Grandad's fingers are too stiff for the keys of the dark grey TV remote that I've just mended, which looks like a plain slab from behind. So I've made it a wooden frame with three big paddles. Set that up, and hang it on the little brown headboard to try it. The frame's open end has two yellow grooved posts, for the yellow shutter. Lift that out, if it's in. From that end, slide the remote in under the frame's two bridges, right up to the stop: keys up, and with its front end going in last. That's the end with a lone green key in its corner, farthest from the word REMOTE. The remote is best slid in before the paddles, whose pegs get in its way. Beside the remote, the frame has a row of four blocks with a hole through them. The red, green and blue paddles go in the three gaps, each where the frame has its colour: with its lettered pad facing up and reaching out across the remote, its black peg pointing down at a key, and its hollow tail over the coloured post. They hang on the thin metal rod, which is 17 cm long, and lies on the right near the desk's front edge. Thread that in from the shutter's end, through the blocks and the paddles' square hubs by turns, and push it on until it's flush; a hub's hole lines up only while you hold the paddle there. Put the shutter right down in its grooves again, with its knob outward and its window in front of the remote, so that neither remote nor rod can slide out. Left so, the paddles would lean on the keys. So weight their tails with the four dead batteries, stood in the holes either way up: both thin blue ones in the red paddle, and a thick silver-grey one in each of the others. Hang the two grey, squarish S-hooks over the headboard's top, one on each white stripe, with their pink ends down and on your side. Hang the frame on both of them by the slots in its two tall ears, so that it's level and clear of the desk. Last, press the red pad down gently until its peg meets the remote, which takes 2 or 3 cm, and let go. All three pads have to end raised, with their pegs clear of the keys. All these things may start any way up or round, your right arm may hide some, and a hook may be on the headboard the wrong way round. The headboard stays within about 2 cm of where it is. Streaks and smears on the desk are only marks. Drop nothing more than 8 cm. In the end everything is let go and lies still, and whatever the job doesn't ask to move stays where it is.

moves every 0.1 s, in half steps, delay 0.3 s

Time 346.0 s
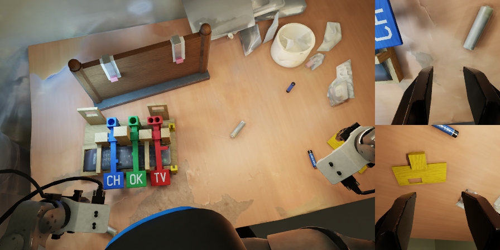C570 R591646289522595523439495579044e589588236 L450657256511599509486511402030e432599209

R528554481495500495500 L503506488495514509500
R526548480493500494500 L501506490496512507500
R524540480493502494500 L500504494496508505500
R523534479493502494500 L498502493496506505500
R520524481495504495500 L499502496499504504500
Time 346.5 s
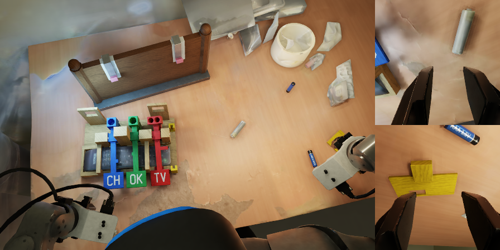C570 R594656289524594524437496578044e589591238 L452659254507600505474507404030e432600210

R518514480495504495500 L500504494498508506500
R514508481495504496500 L500506492496510507500
R513506483495502496500 L501506490494512507500
R513506483495502496500 L503504490496510505500
R511504484495502496500 L501504490496510505500
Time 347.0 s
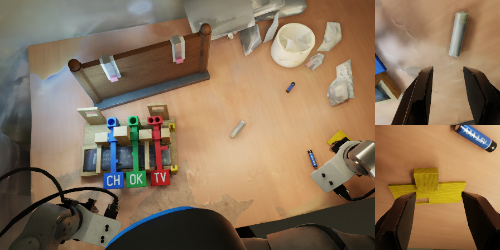C570 R596660289525594524437497578044e589593239 L452659252505600504468505405030e432601210

R511504484494504498500 L503504490496510507500
R513504485494504498500 L500506492496508505500
R513504485494504498500 L499504496
R511504482495502496500 L496502499
R509504484495502496500 L497500497
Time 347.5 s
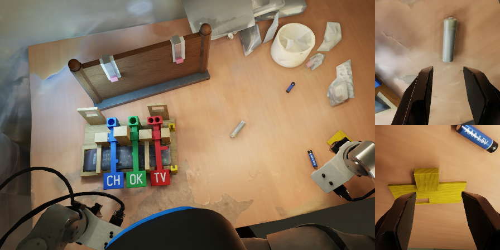C570 R596661289525594524437497578044e589593239 L454660250501600500459501409030e432602211

R509504484495502496500 L497500497
R511504484494504498500 L496500499
R511504484494502498500 L494502498
R511504484494502498500 L494502498
R511502484495502496500 L494502498
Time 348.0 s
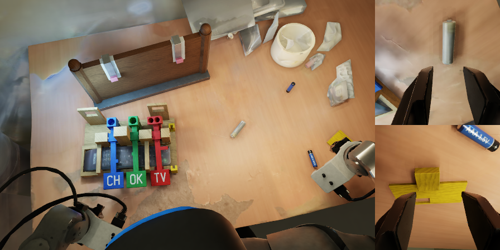C570 R596661288526594524437497578044e589593239 L454660250500600501458501409030e432602211

R511502484495502496500 L494502498
R511502484495504496500 L494502498
R511502484495504496500 L494500498
R511502484494504498500 L496500499
R511504484494502498500 L496500499
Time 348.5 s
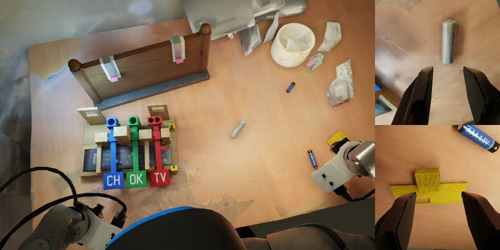C570 R596661288525594524437497578044e589593239 L454660250500600501458501409030e432602211

R511504484494502498500 L496500499
R510502486495502496500 L496500499
R510502486495502496500
R510502486495504496500
R512502487496504499500
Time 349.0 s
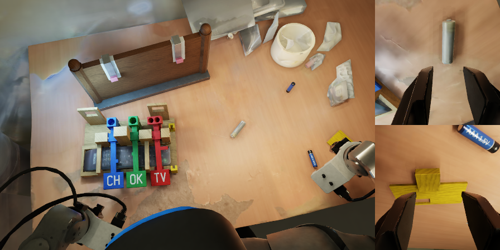C570 R596661288525594524437498578044e589593239 L454660250500600500458500409030e432602211

R510502486
R511504484494502498500
R511502484495502496500
R511502484495502496500
R511502484495502496500
R513502485495504496500
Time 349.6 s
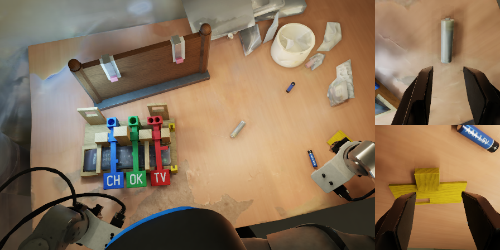C570 R596661288526594524437497578045e589593239 L453660250500600500459500409030e432602211

R511502484494504498500
R510502486496504499500
R513502485495502496500
R512502487495502496500
R513504485495504496500
R511504484494504498500
R511504484494502498500
R511504484494502498500
R511504484495502496500
R511502484495504496500
R511502484495504496500
R511504484494504498500
R511504484494502498500
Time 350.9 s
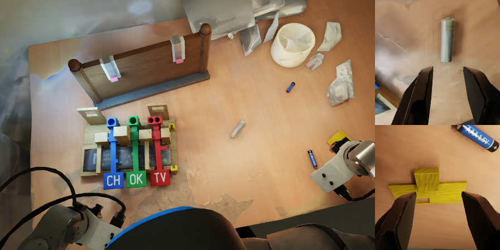C570 R596661289526594524437497578045e589593239 L453660250500600500459500409030e432602211

R511504484494502498500
R509504484494502498500
R511504484495502496500
R511502484495502496500
R518516482495502496500
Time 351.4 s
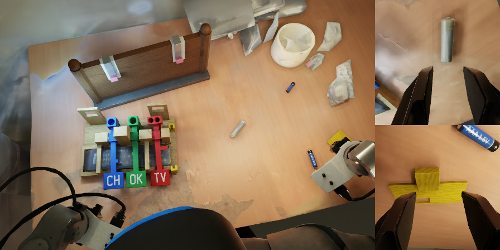C570 R596661288526594524437498578045e589594239 L453660250500600500459500409030e432602211

R523526479493500496500
R525532478493500496500
R522528473491500495500
R519522478493502496500
R518520482493502496500
R517518484492502498500
